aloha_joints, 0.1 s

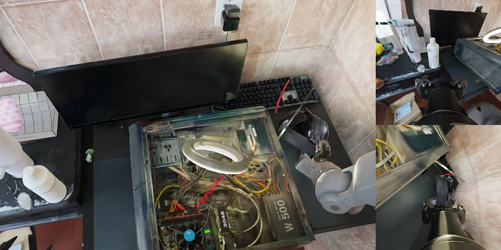R joints -125 -50 32 124 93 -6 55, 456 -393 109, 69 -29 -67, 42 -59 69, 73. L joints 110 -69 -90 -114 -13 29 68, 303 463 150, 76 -30 -58, -36 -93 0, 102. Camera 103 76 984, 50 -9 -86, -17 -99 0
[1.929, -1.197, -1.576, -1.988, -0.234, 0.500, 1.179, 1.00, -2.186, -0.877, 0.562, 2.156, 1.623, -0.098, 0.961, 0.72]

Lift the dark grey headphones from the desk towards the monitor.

[1.929, -1.197, -1.576, -1.988, -0.234, 0.500, 1.179, 1.00, -2.207, -0.882, 0.575, 2.131, 1.622, -0.094, 0.951, 0.72]
